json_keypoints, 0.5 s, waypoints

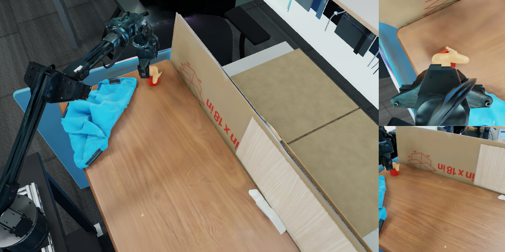R 383 293 46, 0 0 -100, -37 -93 0, 28. Camera 216 -312 704, 24 49 -84, 89 -45 0
{"arm": {"points": [383.2, 293.3, 166.4, 392.4, 315.4, 46.4, 374.6, 270.4, 46.5]}}

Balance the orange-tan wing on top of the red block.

{"arm": {"points": [382.3, 294.3, 164.6, 393.8, 322.3, 44.6, 371.5, 265.6, 44.7]}}
